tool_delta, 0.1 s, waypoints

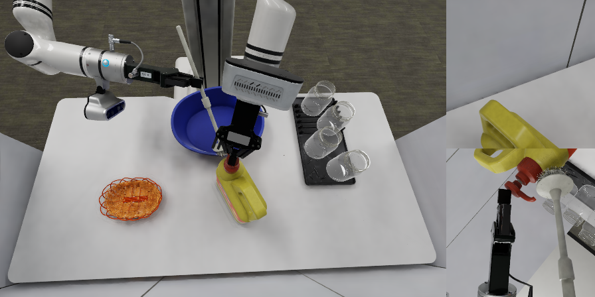R -47 350 283, 99 9 -13, 4 66 75, 16. L 28 411 133, -19 81 -56, -95 0 31, 0. Camera 650, 2 93 36, 100 -2 0

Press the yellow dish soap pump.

R500500500500500500484 L489499503500497500500
